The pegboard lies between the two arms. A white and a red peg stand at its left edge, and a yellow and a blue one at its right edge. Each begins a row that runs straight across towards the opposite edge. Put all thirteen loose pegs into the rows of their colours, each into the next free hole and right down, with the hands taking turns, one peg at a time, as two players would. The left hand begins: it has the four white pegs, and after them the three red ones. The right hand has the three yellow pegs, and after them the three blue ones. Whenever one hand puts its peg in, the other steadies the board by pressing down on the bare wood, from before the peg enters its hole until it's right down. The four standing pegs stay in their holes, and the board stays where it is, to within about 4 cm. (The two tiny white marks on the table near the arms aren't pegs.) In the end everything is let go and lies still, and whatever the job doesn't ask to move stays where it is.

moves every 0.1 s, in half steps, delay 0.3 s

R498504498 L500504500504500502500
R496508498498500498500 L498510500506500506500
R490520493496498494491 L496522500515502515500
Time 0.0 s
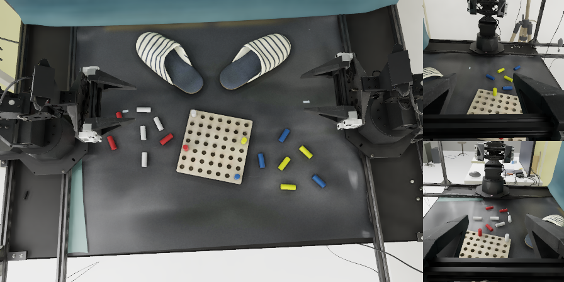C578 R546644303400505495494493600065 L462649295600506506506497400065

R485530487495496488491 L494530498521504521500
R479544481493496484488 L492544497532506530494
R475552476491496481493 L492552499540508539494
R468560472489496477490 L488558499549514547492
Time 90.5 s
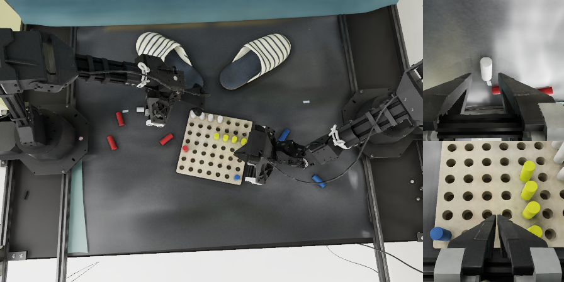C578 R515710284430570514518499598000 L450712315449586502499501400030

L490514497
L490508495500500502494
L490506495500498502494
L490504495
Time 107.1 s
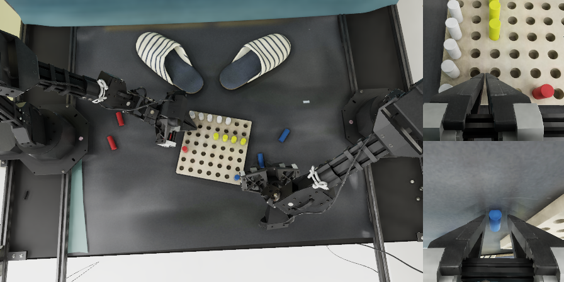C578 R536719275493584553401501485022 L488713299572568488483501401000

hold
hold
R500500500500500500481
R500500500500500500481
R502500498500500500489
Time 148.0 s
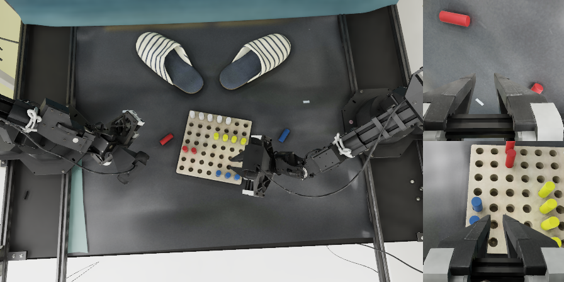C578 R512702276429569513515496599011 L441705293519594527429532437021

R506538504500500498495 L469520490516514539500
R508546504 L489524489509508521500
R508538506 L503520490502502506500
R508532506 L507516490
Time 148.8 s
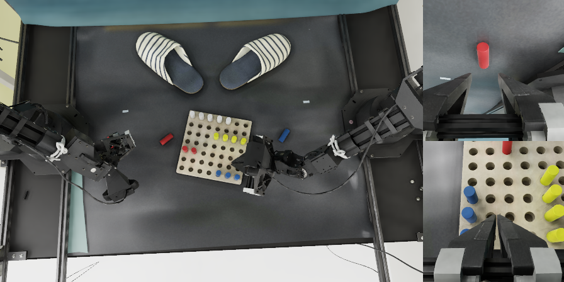C578 R513708277429570512517500599000 L424708292478586547409499458030

R508512506 L508498495
R506510506 L508498495
R506508506 L506498494
R504504504 L506498496
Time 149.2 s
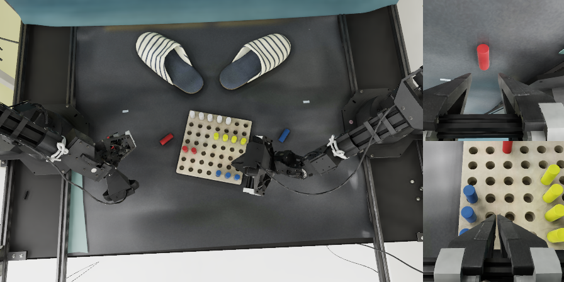C578 R513709277429570512516499599000 L424708292478586547409499458030

R504506504 L504498498
hold
hold
hold
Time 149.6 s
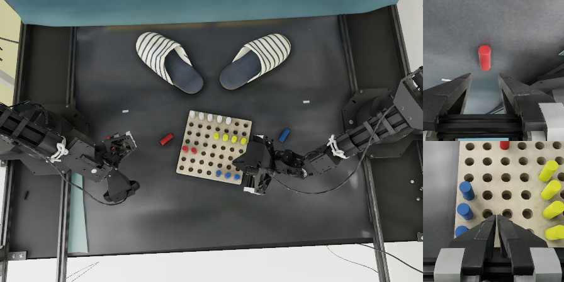C578 R514710278430570513517499599000 L425708291479586547409500458030

hold
L498514500
L498528500
L498536502502500500500
L494536504
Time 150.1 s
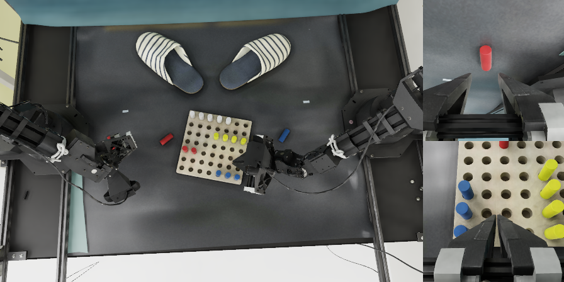C578 R514710278430570513517499599000 L425708291479586547409500458030

L490532505
L490526505
L490518505
L490512505
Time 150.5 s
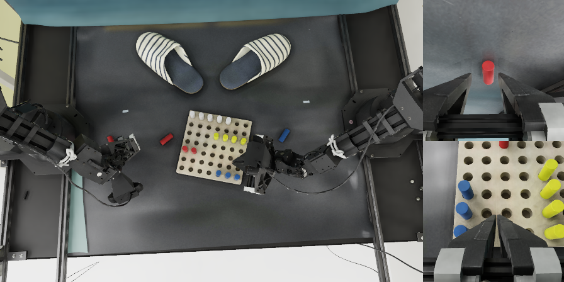C578 R514710278430570513517499599000 L426714291480586547409502458030

L490506505500498502494
L490504505500498502494
L490502507
L490502507
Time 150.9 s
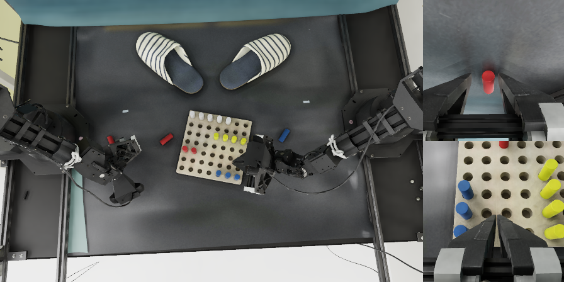C578 R514710278430570513517499599000 L426716291480586547409502458029

L490502505
L492502505
L492502505502500502494
L492502505502500502494
L494502504
L494502504
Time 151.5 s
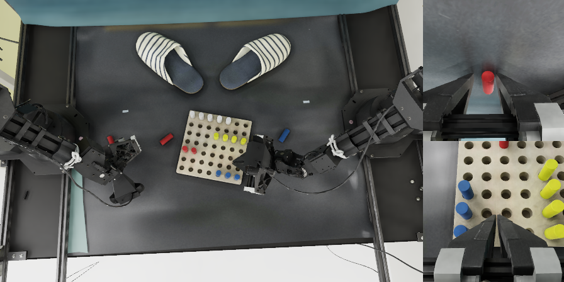C578 R514710278430570513517499599000 L426716291480586547409501458024

L496502504
L496502502
L494502504500500500481
L496502504500498500481
L496498502500500500490
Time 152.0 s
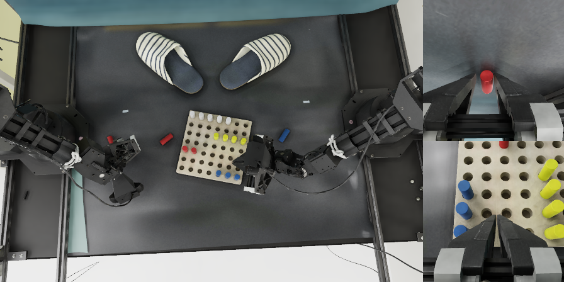C578 R514710278430570513517499599000 L425716291479586547409501458019

L496498502500500500490
L496498502500500500490
L498474500496500496490
L498448500495502490490
R500500498 L516416499484492469490
R500502498 L530398496473482452490
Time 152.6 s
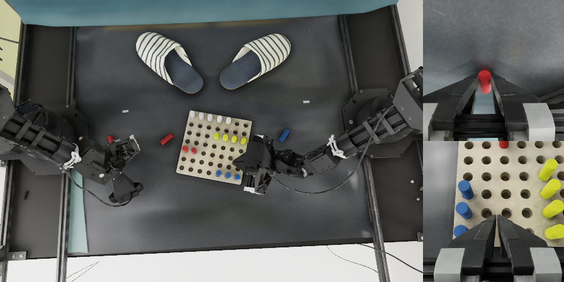C578 R514710278430570513517499599000 L425716291479586547409501458012

R500506500 L567400492458466433490
R502506500 L595408492449450421490
R502506498 L629442490445442418490
R500506500 L653468486443438420490
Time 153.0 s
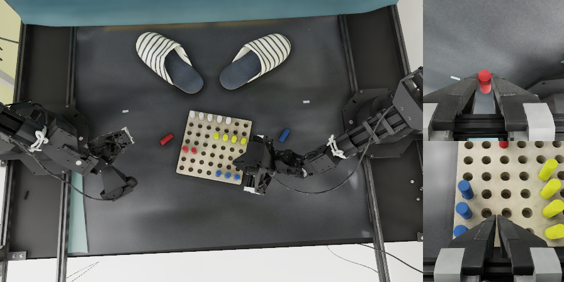C578 R514710278430571513517499599000 L429703290496593536414515451012

R502508500 L667482485442442428490
R500508498 L673486485444446432490
R500508498 L673484487444452434490
R500508500 L673482487444456436490
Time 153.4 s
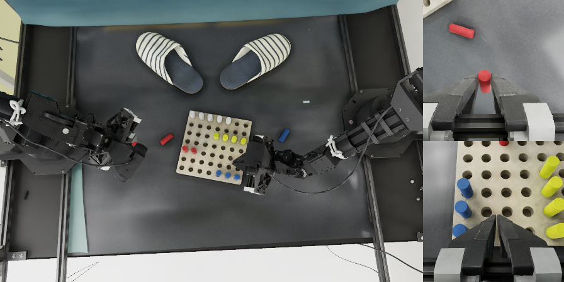C578 R514711278430571513517499599000 L450697286532594510448527419012

R500504500 L657482490450462443490
R500504500 L645480491453468447490
R502506500 L609484495466478460490
R502506500 L580484499476486470490
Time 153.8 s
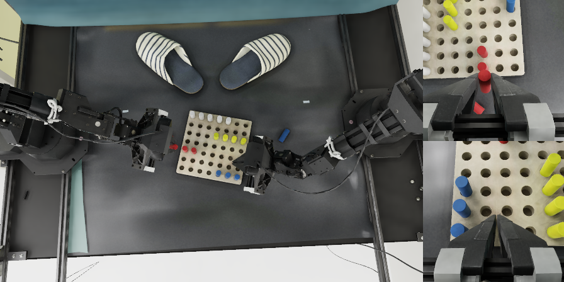C578 R514712278430570513517499599000 L478697282563577495482509402012

R502506500 L544500503487492481490
R502506500 L522514505495498488490
R502506498 L507530508499498492490
R504506500 L497542508
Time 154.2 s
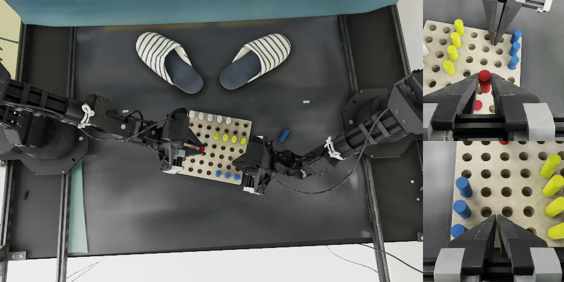C578 R514712278430570513517499599000 L495698280578562491495491400012

R502504500 L495534510
R502506500 L499520508
R502504498 L501506508
R502504500 L503498508
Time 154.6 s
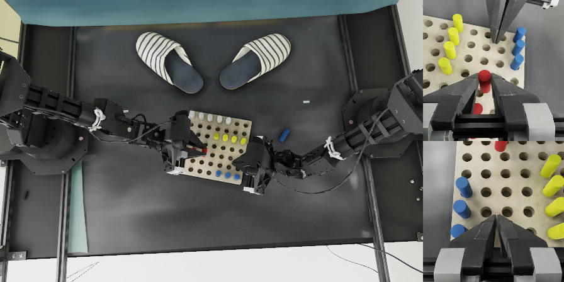C578 R514712278430570513517499599000 L496704280579560490496490401012

R502506500 L503494508
R502504498 L504494506
R502506500 L504492506
R502506498 L504492506
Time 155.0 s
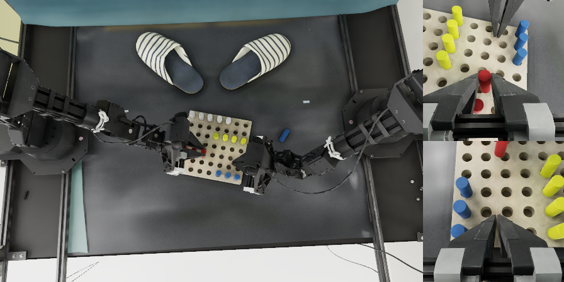C578 R514712278430570513517499599000 L495707280580560490496490401012

R502504498 L504492506
R502504500 L502494504
R502504498 L502494502
R502504500
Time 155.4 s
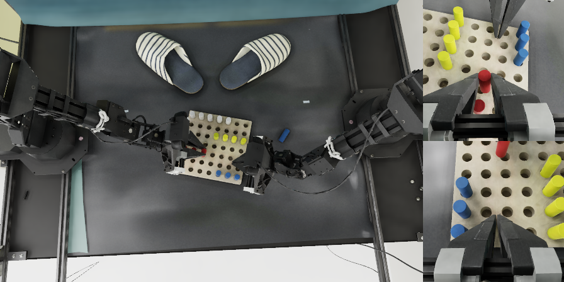C578 R514712278430570513517499599000 L496707280580559491496490401012

R502504498 L502494500
R502506498 L502496500
R504506500 L502496500
R502506500
R502504498
R504506500
R502504498
R502504498
R502504498 L498504502502500502490
R502506498 L496510502502498504490
R502506498 L494516502
R502506500 L496518500500500506490
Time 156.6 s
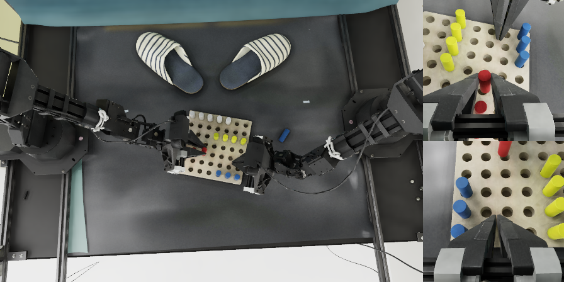C578 R514712278430570513517499599000 L496706281580559491496490401012

R502504500 L494518500
R502504500 L494518498
R502504498 L498514500
R502504498 L496514500
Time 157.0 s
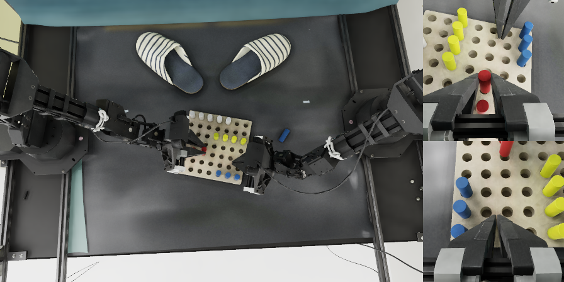C578 R514712278430570513517499599000 L496707281580559492497491400012

R504506498 L498512500
R502504500 L498512500
R504506500 L498510500
R502504498 L498506498
R502504500
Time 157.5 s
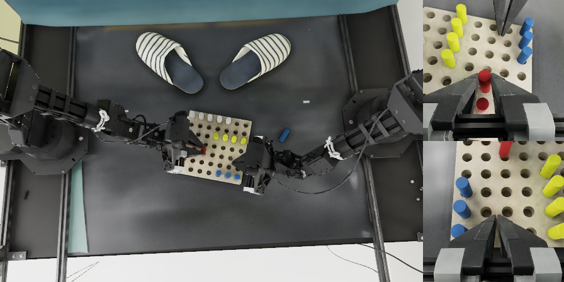C578 R514712278430570513517499599000 L495708281579560492496491400012

R504506498
R502504498
R502504498 L500504504502498500490
R502504498 L501508510504496500490
R502506500 L503510508
R502506500 L502514504502498500490
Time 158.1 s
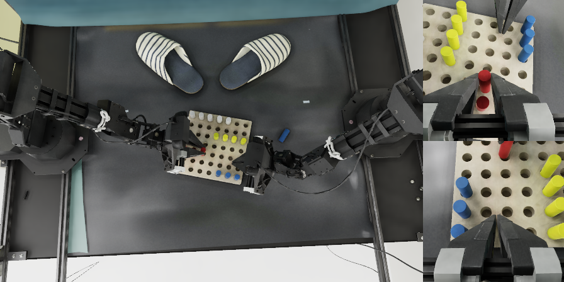C578 R514712278430570513517499599000 L495708281579561492497491400012

R504506498 L498518500500500502490
R504506498 L496516498500502502490
R502506498 L496508496
R502504498 L498504498
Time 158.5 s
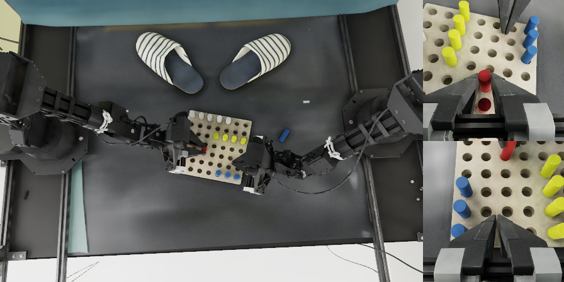C578 R514712278430570513517499599000 L496710282579560494498492400012

hold
R502504498
R502504500 L496502500
R502504498
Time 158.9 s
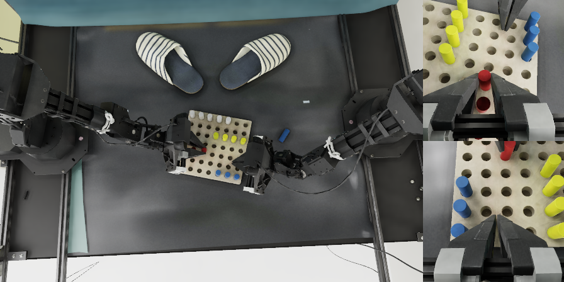C578 R514712278430570513517499599000 L496711282579561493498492400012

R502504498
R502504500
R502504498
R502504500
R502504498
R502504500
R502504498
R502504498
R502504498
R502504498 L500500500500500500518
R504504498 L500500500500500500518
R502504498 L500500500500500500514
R502504500 L504496500
R502504498 L502496498
R502504498
R502504498 L504498500
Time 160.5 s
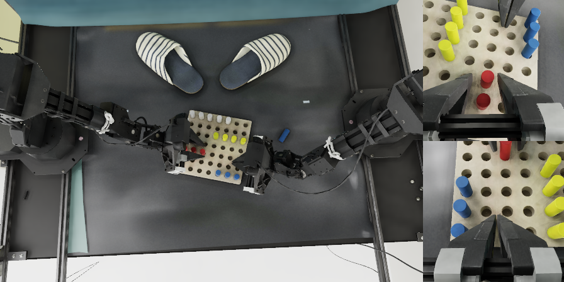C578 R514712278430570513517499599000 L495712282579561493497492400028

R502484500 L504486502
R502462500500502500500 L502476500
R506440500496496502500 L504456498
R506422498492490503500 L504442498
R516440505486478499514 L504450502
R525464516484470493507 L502464506500504498500
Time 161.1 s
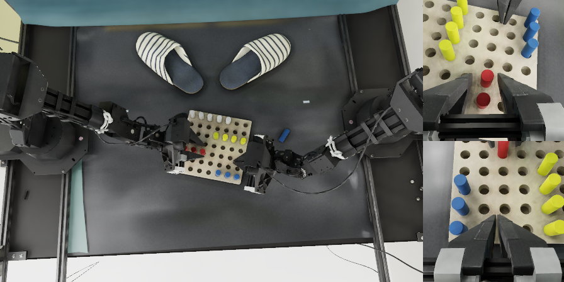C578 R515711278431571514517498599000 L494711282578562493498492400028

R540482527485458483505 L497478514502508498496
R552486529483448477500 L492484526506510500500
R543484519485452479506 L486492533508512503492
R541490519496462476506 L489494523506508500494
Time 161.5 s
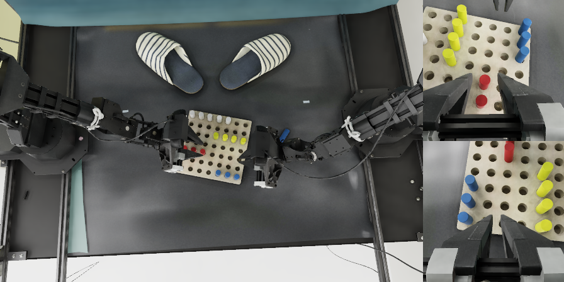C578 R519704279433575498502505600007 L494705282578562491496491400028

R551494521504456468500 L487494523508508501500
R564496532521440453506 L485494523508510503495
R563490546529434446505 L480492533510512505495
R561486548548430439508 L482494535510510505493
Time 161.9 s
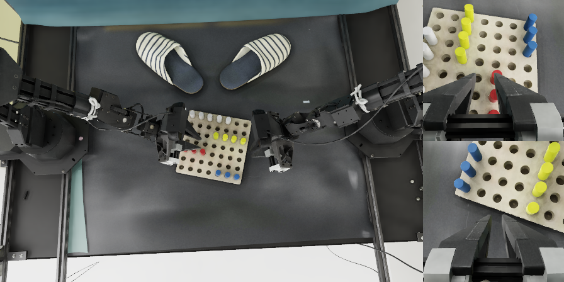C578 R527704282449583476479515597011 L492704286576564489491494401020

R561488544560426434506 L482496531512510503495
R555492542572428434508 L487500521510508503495
R550492533580430437506 L493502516506504502500
R535500524571444450506 L497514510
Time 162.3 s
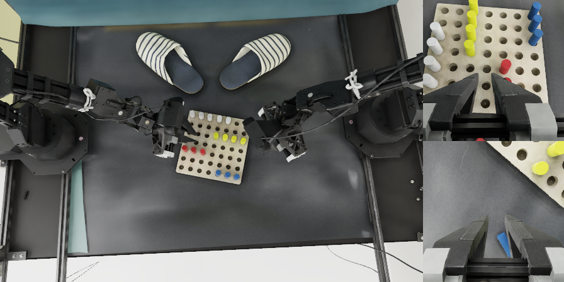C578 R541705289493598483447511584019 L488704290574566487485498401013

R523506517561456462500 L500524506
R509516511539472478500 L500538504500498502493
R500522504521484491500 L498544504498498502493
R494516500508494499500 L498536504
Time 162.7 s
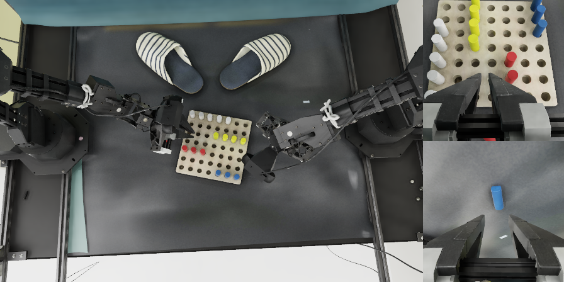C578 R551707294528591530421504562027 L487705292573567487481501402007

R492512497 L500524504
R494504496 L498514506
R492498494 L498508506
R494496494 L498506506
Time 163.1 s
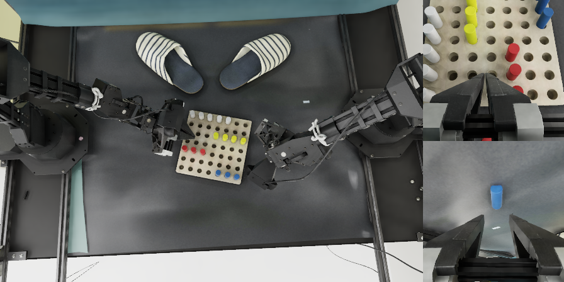C578 R552711296532584544417503555028 L487711292572568486481501402000

R492496494 L498504506
R494496494 L498504506
R494496494 L498504506
R494496494 L498504506
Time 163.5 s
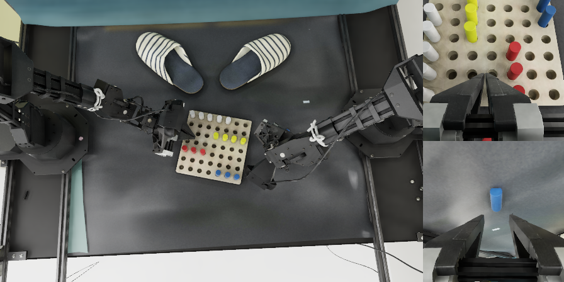C578 R552712296532584544417503555028 L487712292572568486481500402000

R494496494
R496498498
hold
hold
hold
